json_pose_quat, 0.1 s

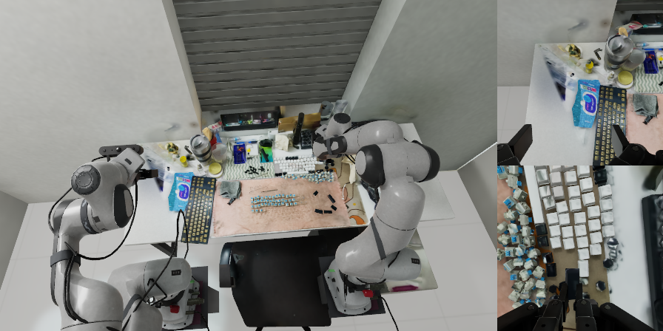R 566 -387 69, 1 -2 -100, 99 -16 1, 11. L 349 410 458, 48 1 -88, -1 -100 -1, 88. Camera -110 40 1320, 47 -2 -88, -7 -100 -2
{"right": {"position": [0.566, -0.387, 0.069], "rotation": [0.011, 0.763, 0.646, -0.005], "gripper": 0.011}, "left": {"position": [0.349, 0.410, 0.458], "rotation": [0.004, -0.968, 0.004, -0.249], "gripper": 0.088}}

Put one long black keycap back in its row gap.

{"right": {"position": [0.603, -0.391, 0.041], "rotation": [-0.001, 0.721, 0.693, -0.004], "gripper": 0.000}}
